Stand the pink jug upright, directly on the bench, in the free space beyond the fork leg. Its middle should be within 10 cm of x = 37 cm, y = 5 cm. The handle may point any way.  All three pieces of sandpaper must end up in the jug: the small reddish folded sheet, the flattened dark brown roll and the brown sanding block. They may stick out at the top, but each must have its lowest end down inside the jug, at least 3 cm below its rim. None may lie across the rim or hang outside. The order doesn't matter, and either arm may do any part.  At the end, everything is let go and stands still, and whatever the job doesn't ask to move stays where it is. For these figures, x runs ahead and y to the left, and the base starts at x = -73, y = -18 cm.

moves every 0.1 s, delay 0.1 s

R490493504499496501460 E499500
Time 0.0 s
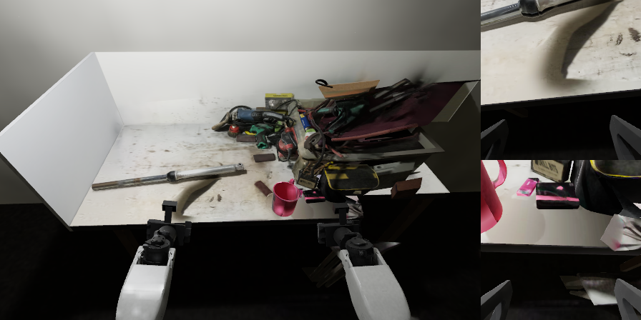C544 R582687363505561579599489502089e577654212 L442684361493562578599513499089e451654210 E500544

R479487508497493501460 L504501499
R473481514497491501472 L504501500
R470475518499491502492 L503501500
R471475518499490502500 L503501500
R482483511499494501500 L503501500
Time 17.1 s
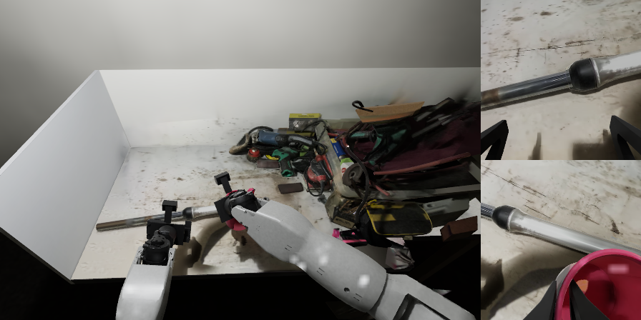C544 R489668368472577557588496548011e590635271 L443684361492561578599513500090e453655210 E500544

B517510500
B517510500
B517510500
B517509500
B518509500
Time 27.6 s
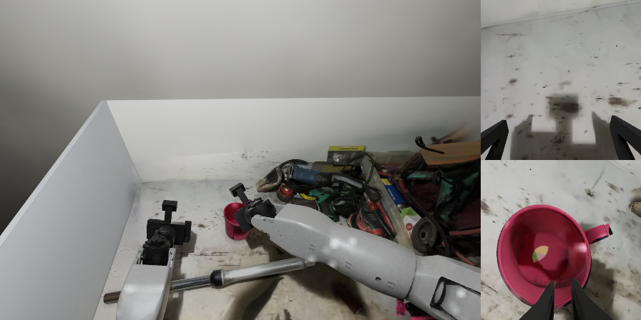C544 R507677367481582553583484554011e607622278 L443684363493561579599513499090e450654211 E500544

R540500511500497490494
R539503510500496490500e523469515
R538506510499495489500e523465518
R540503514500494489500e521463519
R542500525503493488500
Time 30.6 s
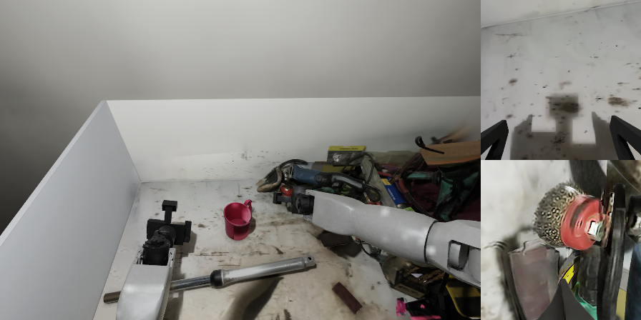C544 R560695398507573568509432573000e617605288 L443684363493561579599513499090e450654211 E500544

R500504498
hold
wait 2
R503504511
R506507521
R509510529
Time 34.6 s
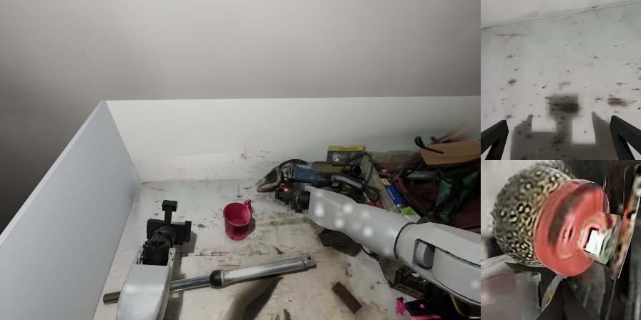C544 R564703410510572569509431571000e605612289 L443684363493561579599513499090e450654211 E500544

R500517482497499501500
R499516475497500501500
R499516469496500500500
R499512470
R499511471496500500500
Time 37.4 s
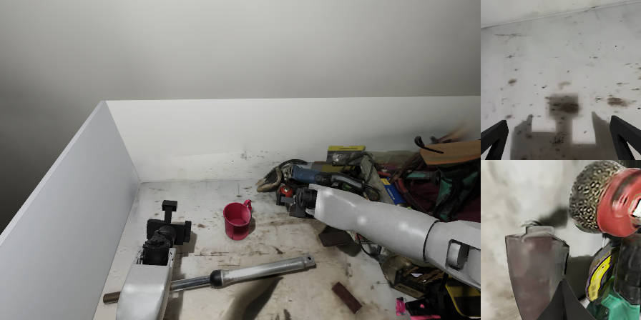C544 R563700393508588547514452587000e616606288 L443684363493561579599513499090e450654211 E500544

R498502515494501501500
R497506510497500501500
R498511505
R498514501e489513497
R498515500e489514496
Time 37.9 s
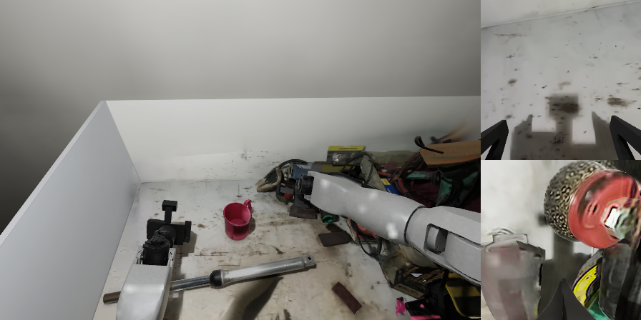C544 R564701400508591540517459590000e608604293 L443684363493561579599513499090e450654211 E500544

R497518498
R497517499
R496511496
R496505492
R496503486
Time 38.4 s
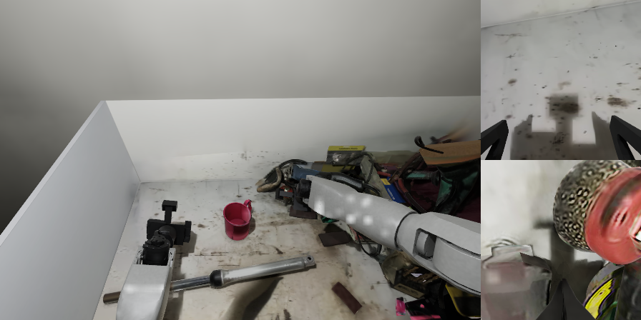C544 R563706399508591540516459590000e605608292 L443684363493561579599513499090e450654211 E500544

R497503482
R500504480
R500505479
R499496486
R500487493
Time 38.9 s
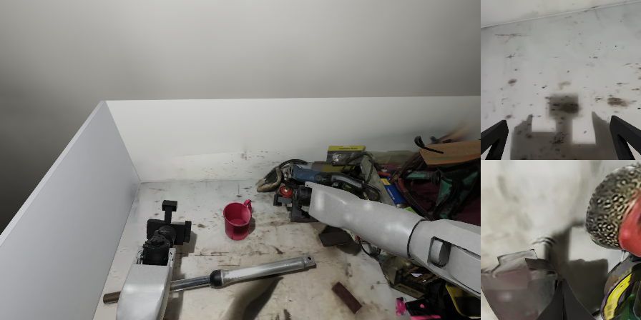C544 R561705391508591541516459590000e611608289 L443684363493561579599513499089e450654211 E500544

R499483497497500500540
R499481499496500500540
R495487496491499499540
R492494492488498499540
R495498497493499499538
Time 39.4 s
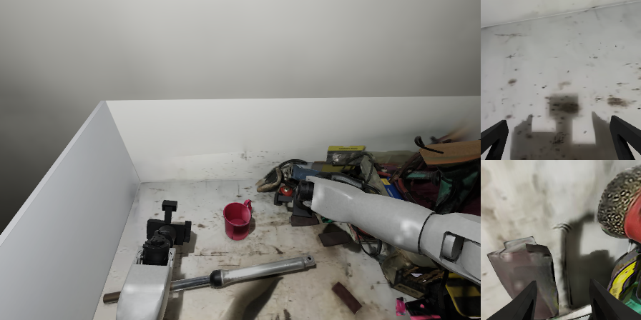C544 R560700387508595532516468593046e614604290 L443684363493561579599513499089e450654211 E500544

R491498499494499499522
R492501494491499499507
R493501494491499499500e489504504
R493498498494499500500e490506502
R493500498495499500500
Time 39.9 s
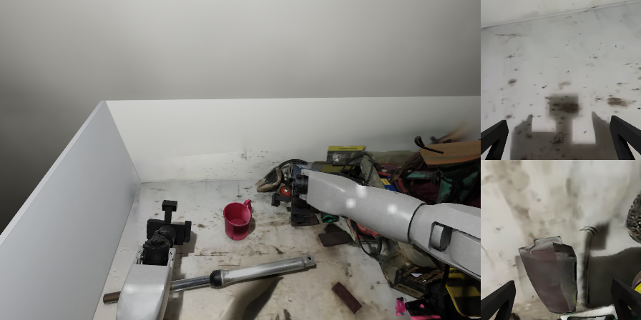C544 R558699383509599514514484598083e610601294 L443684363493561579599513499089e450654211 E500544

R494505492493498499500
R494502495493498499500
R494501499496499500500
R496498504
R498498504
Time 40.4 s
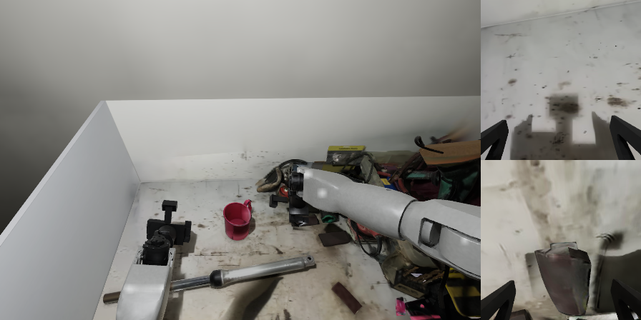C544 R556700380510599504513494599083e606601296 L443684363493561579599513499089e450654211 E500544

R499501502
R499501501
hold
R499501501
R499501502
R499501502
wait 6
R500504500501498500500
R500507500501496500500
R502510498500496500500
R503510498499496500500
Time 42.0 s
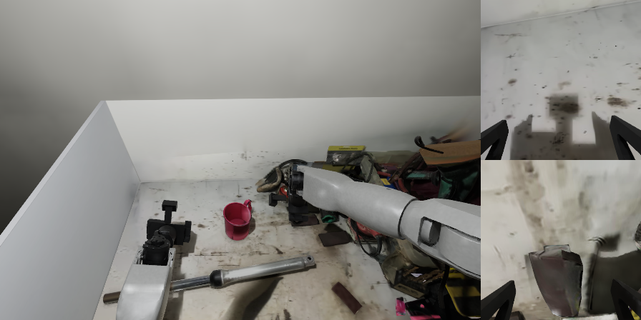C544 R556700381509599506510493599083e606601296 L443684363493561579599513499089e450654211 E500544

R503509498499497499500e497511495
R502509498500498499500e497512494
R499513495499498500500
R500515493
R500511495
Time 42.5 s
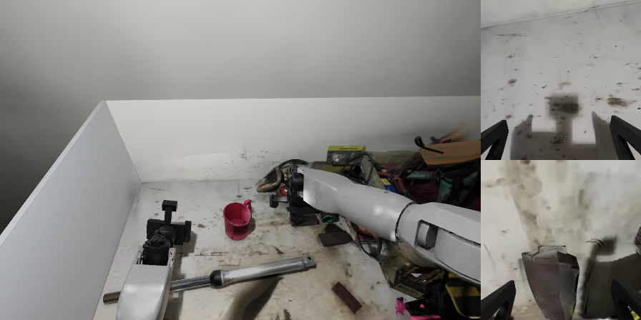C544 R557702382509599507505492600083e605604295 L443684363493561579599513499089e450654211 E500544

R500509497
R501509499
R501510498
R500511497
R499512497
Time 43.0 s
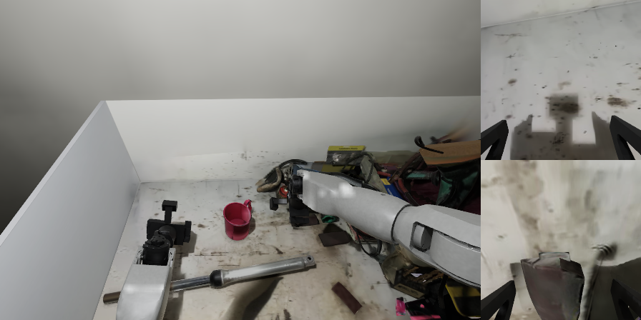C544 R557705382510599507505493600083e603605295 L443684363493561579599513499089e450654211 E500544

R499511497e496511495
R499510497e496511495
R500513495
R501512495
R500512496
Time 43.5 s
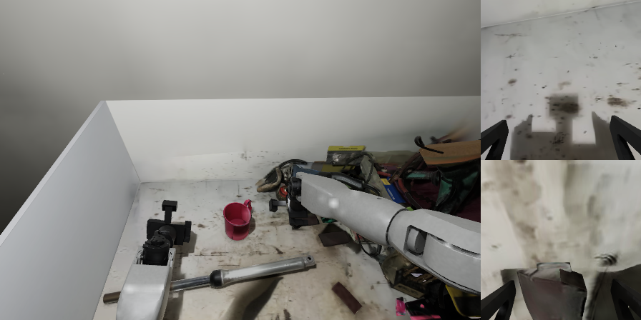C544 R557708382509599507505493600083e601608294 L443684363493561579599513499089e450654211 E500544

R500500500
R500500500
R502502500
R501503498
R501504498
R501505498
R501505498500500500492
R501504499500500500492
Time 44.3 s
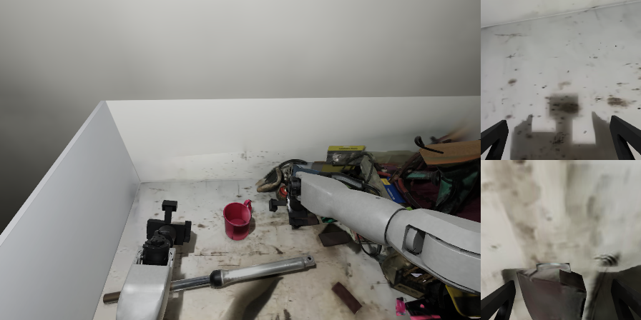C544 R557708383509599506505493600082e600608294 L443684363493561579599513499089e450654211 E500544

R501503499500500500485
R501503498499500500485
R501503498499500500485
R501503498500500500485
R500503498500500500485
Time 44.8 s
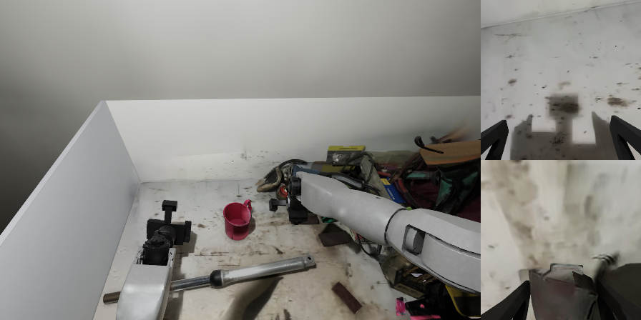C544 R557708383509599506505493600056e600608294 L443684363493561579599513499089e450654211 E500544

R501503498499500500485
R500504497499500500492
R501503498500500500492
R500493498500500500492
R501484497
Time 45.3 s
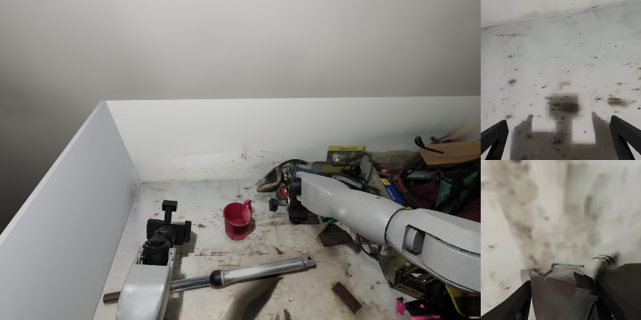C544 R556708383509599506505493600054e600607294 L443684363493561579599513499089e450654211 E500544

R501488498
R505494502
R505499501
R504502499
R503503499
